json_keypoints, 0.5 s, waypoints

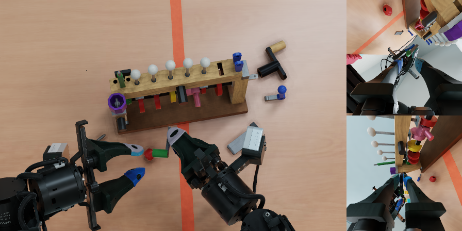R 255 9 116, 80 58 -19, -11 -18 -98, 7. L 218 67 130, 34 -86 -39, 77 1 64, 26. Camera 40 25 918, 30 -2 -95, -6 -100 0
{"right": {"points": [159.8, -59.6, 139.2, 256.6, 11.8, 129.5, 253.8, 7.1, 103.1]}, "left": {"points": [177.5, 170.0, 176.7, 235.4, 67.3, 144.6, 200.2, 67.0, 115.1]}}

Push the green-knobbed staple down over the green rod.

{"right": {"points": [159.6, -59.5, 139.2, 256.2, 11.2, 126.0, 254.0, 7.7, 106.4]}, "left": {"points": [190.3, 147.9, 168.4, 246.8, 45.7, 132.5, 211.2, 46.2, 104.0]}}
